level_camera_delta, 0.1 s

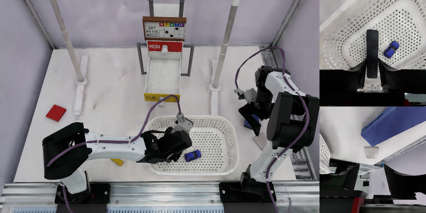R 398 866 412, 11 97 -20, 88 0 48, 80. L 39 886 338, 37 75 55, 82 1 -57, 35. Camera 944, -2 86 51, 100 2 0

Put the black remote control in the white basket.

R500500500500500500501 L500516500501500498465
